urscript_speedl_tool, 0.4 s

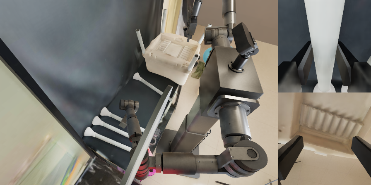R 374 705 1040, 1 100 1, 21 -1 98, 58. L -102 1040 511, -29 94 15, -44 1 -90, 24. Camera 1076, 0 80 59, 100 0 0

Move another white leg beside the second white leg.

speedl(in_tool([-0.001, 0.000, 0.000, 0.00, 0.00, 0.00]), a=5) # right
rq_move(74) # right
speedl(in_tool([0.001, 0.003, 0.011, -0.01, -0.03, 0.03]), a=5) # left
rq_move(255) # left
